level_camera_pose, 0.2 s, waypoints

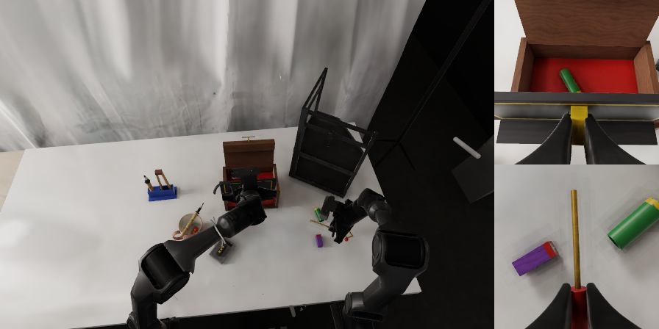R 284 1001 418, -28 96 4, 41 8 91, 13. L -8 865 497, -5 72 69, 100 0 7, 12. Camera 1057, -1 82 57, 100 1 0
R571750355472596504541508591013 L498716374495572569600500507012

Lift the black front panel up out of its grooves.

R566750355477597502550510586000 L488715374493571570600501509000
